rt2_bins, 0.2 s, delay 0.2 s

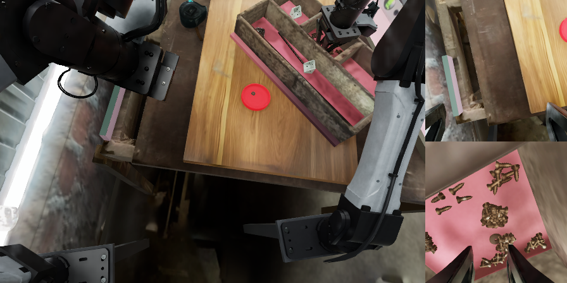R 468 -391 61, -4 2 -100, -99 -9 4, 30. L 307 64 240, 40 -19 -89, -45 -89 -2, 90. Camera 54 2 598, 31 -10 -95, -13 -99 6

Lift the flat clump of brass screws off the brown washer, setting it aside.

0 124 127 128 128 128 154 174 128 128 128 128 128 128 20
